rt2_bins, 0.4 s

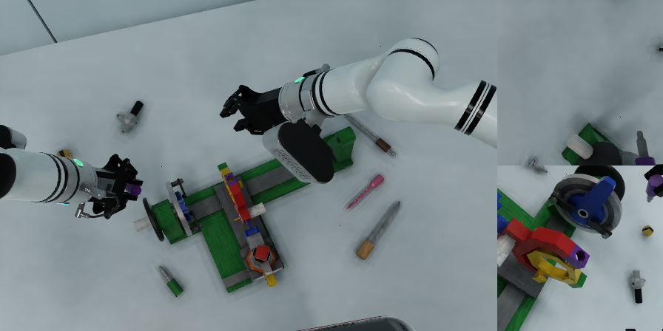R 433 -17 176, 28 54 -80, 65 51 57, 25. L 369 161 160, 8 -35 -93, 78 -56 28, 17. Camera 112 49 1063, 26 -7 -96, -26 -97 0

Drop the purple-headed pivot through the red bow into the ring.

0 128 128 128 128 128 128 155 132 99 142 91 154 157 255
